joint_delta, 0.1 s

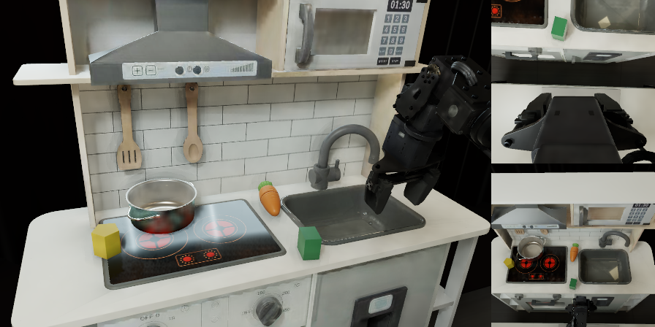R joints -6 -42 20 -1 98 -6, 135 -18 224, 24 -4 -97, -2 -100 3, 49. Camera -187 333 446, 83 -39 -39, -41 -91 4

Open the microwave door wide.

R532546412475404560483
